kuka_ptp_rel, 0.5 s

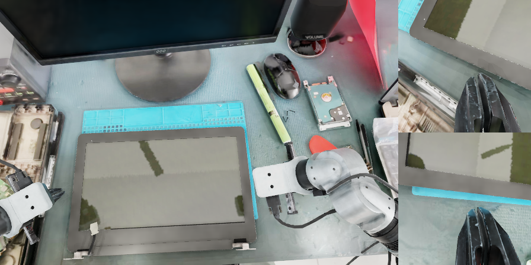R joints -27 -63 21 -38 7 40 71, 221 -115 39, 10 48 -87, 98 11 17, 0. L joints 17 63 33 -3 -14 0 -75, 227 289 37, 49 -49 -72, -86 -43 -29, 0. Camera 100 21 639, 36 -2 -93, -7 -100 0

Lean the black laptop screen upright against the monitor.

R: PTP_REL {A1 0.72, A2 -0.14, A3 -0.66, A4 -0.14, A5 0.05, A6 -0.18, A7 -0.02}
L: PTP_REL {A1 1.87, A2 0.89, A3 -0.16, A4 -0.12, A5 -1.41, A6 -0.78, A7 1.78}
